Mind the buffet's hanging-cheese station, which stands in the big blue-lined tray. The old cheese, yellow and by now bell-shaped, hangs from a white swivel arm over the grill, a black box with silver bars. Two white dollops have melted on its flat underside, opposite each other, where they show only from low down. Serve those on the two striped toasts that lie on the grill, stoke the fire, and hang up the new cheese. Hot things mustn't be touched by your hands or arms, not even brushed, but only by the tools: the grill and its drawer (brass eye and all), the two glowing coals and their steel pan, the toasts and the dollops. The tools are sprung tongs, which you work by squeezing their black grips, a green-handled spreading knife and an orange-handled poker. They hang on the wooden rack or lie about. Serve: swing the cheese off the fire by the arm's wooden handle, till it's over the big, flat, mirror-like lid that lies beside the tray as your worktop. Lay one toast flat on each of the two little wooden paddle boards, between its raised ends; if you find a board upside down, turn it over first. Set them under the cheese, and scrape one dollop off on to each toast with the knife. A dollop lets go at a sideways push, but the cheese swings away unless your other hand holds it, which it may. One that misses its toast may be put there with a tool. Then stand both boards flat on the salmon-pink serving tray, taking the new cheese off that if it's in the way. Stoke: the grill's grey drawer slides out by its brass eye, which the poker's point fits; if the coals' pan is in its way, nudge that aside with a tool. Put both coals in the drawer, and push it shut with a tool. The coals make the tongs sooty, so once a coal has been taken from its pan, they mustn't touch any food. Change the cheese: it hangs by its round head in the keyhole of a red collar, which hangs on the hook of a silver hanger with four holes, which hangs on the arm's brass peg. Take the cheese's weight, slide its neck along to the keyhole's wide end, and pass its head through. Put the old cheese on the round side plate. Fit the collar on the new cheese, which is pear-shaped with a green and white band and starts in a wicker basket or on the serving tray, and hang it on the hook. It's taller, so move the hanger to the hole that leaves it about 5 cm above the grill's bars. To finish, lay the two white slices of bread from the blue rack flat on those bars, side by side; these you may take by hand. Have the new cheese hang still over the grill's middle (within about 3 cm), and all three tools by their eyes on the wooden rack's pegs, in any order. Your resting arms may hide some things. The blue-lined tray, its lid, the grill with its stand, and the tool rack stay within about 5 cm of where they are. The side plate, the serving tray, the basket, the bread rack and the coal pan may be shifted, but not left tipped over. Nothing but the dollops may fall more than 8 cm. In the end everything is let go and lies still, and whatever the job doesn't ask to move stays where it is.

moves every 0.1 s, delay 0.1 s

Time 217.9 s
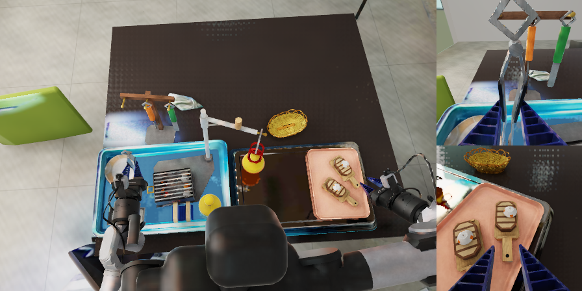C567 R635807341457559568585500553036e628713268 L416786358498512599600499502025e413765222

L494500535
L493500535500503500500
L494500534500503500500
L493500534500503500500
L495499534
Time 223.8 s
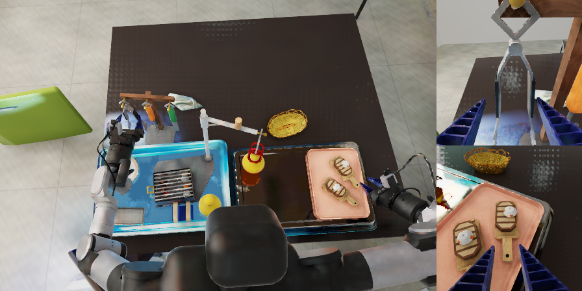C567 R635807341457559568585500553036e628713268 L409789405508512599600498492073e407759270

hold
L500498488
L499496476
L499496469
L502494467
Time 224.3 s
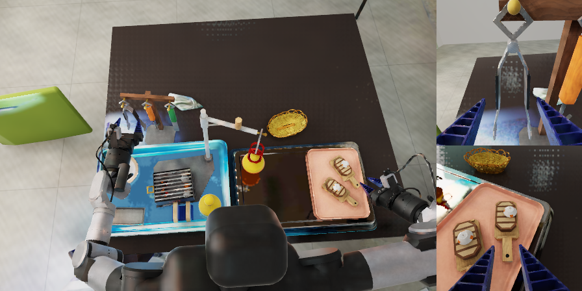C567 R635807341457559568585500553036e628713268 L408788397508512599600499492073e405759264

L513494472499502500500
L523494478498503500500
L531494483498503500500
L533496485497503500500
L534496486497503501500
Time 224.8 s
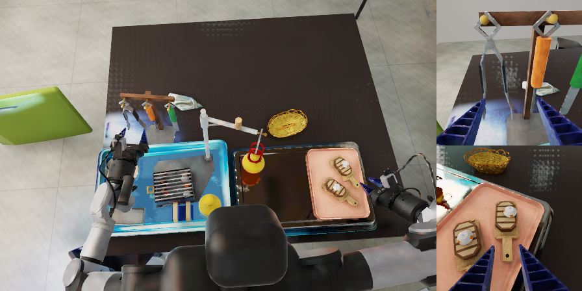C567 R635807341457559568585500553036e628713268 L419785386511516598599499489073e401759253

L533495486497503501500
L534496485498504500500
L533495485498504500500
L532497485497503501500
L533495486497503501500
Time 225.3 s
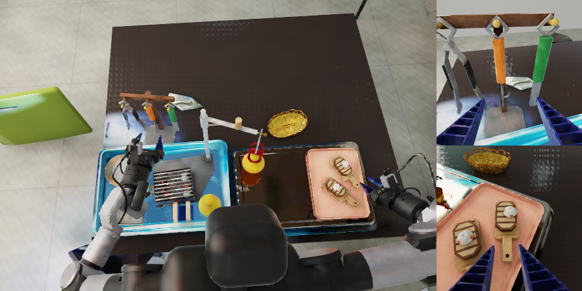C567 R635807341457559568585500553036e628713268 L435783379516521597599500484073e400758250

L533496486497503500500
L534495486498504500500
L534494487498504500500
L534494487498503500500
L534494487498503500500
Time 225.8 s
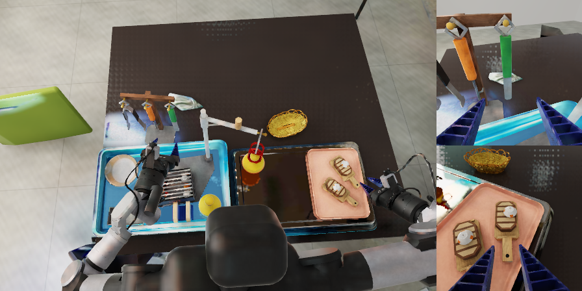C567 R635807341457559568585500553036e628713268 L451781372520526594598500479073e401760251

L535495487498503500500
L535495488
L534495488499502500500
L534496488499503500500e511508509
L534495488499502500500
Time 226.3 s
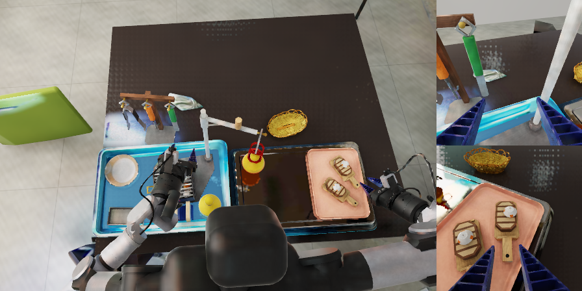C567 R635807341457559568585500553036e628713268 L468779365523529593597500476073e407765254

L535496488499502500500
L535495488
L534497488499502500500
L535498488
L534496489
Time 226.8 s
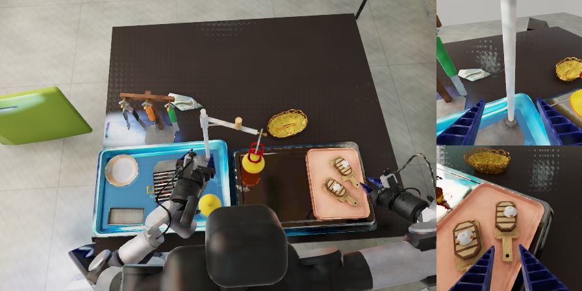C567 R635807341457559568585500553036e628713268 L485778359525531592596500474073e417771257

L535497489499501500500
L534498489
L534498489499502500500
L534499488e523506509
L534497489
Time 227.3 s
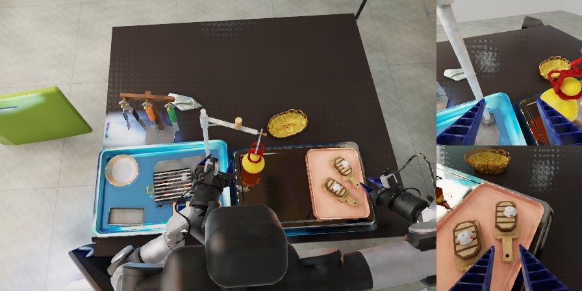C567 R635807341457559568585500553036e628713268 L502777354526532591596500472073e431776260

L534498489499502500500
L533499489
L520499494
L517500494e507497514
L518499494e507495518
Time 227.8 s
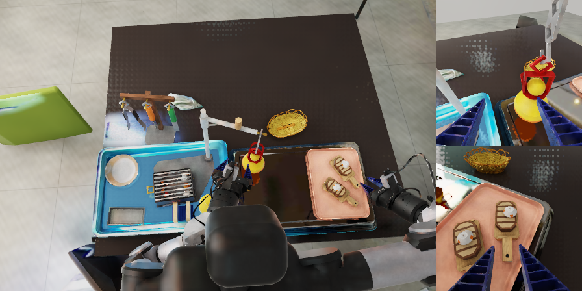C567 R635807341457559568585500553036e628713268 L515777349527534590596499472073e442777264

L520498494
L514499496500501500500
L511500496499501500505
L510499497499501500505e503494515
L509499497e501493518
